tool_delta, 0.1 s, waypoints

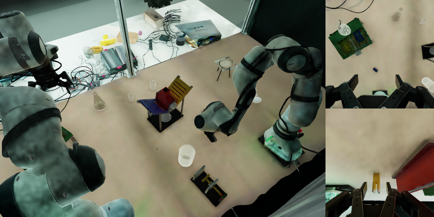R 418 1108 681, 65 69 31, -44 1 90, 49. L -444 656 557, 3 100 -5, 89 0 46, 88. Camera 1154, 0 80 60, 100 0 0

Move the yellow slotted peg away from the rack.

R504497519500502502501
